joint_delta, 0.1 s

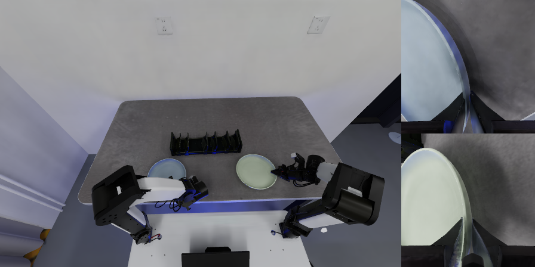R joints -31 82 32 -31 -47 -13, 246 -305 43, 45 57 -69, -9 -74 -67, 7. L joints -62 89 36 -42 -38 -8, 177 183 21, 48 35 -80, -67 -44 -60, 4. Camera -114 59 799, 64 -1 -77, -3 -100 -2

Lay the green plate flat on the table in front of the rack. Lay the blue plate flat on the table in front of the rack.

R492557473584473473493 L502502495503488496496
